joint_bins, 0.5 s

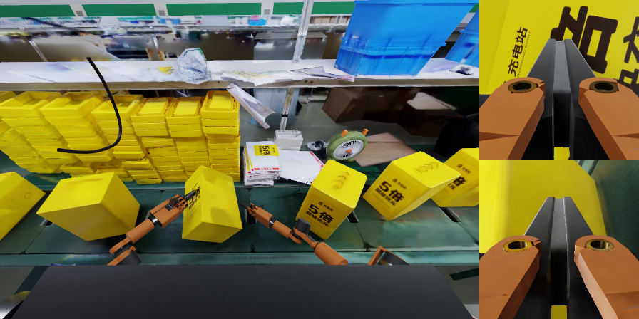R joints 124 -82 -143 -38 -16 -29 130, 534 -10 90, 64 75 -16, -6 -16 -98, 0. L joints -69 -65 122 -112 22 6 -24, 494 232 253, 80 -55 -24, -59 -80 -13, 0. Torso joints 86. Base. Camera 54 0 921, 71 1 -70, 0 -100 -1

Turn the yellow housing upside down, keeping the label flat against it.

128 121 131 139 129 123 122 0 128 129 129 130 147 126 103 0 128 128 128 128
